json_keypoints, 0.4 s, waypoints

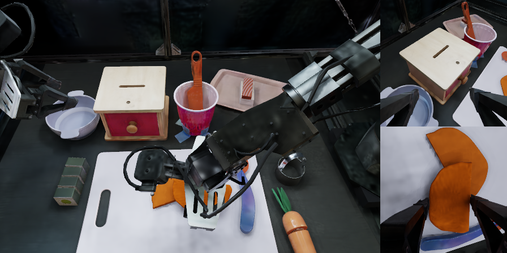R -65 -63 41, 22 14 -97, 97 -15 19, 56. L 88 183 177, 49 -66 -57, -78 -62 5, 63. Camera -315 -37 537, 65 -3 -76, -4 -100 0
{"right": {"points": [-91.1, -79.4, 157.2, -102.0, -56.9, 33.9, -28.5, -68.5, 48.6]}, "left": {"points": [28.6, 262.1, 245.2, 55.0, 156.6, 179.5, 120.0, 208.7, 174.9]}}

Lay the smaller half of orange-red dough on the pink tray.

{"right": {"points": [-91.8, -76.8, 168.3, -100.5, -50.7, 46.5, -33.5, -61.6, 58.9]}, "left": {"points": [28.6, 262.0, 245.3, 55.0, 156.5, 179.7, 119.9, 208.6, 175.1]}}
